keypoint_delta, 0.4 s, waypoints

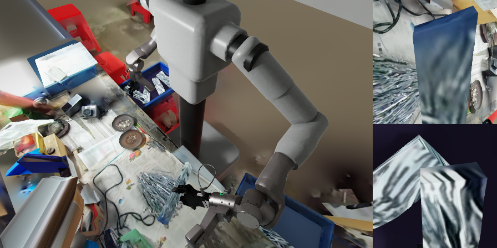R -341 977 993, -21 98 7, -56 -5 -83, 38. L -27 711 234, -80 50 33, -34 -83 44, 32. Camera 892, 0 80 60, 100 0 0

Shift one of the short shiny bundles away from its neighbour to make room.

R491499514470498456529504514 L404491526471458402445410439
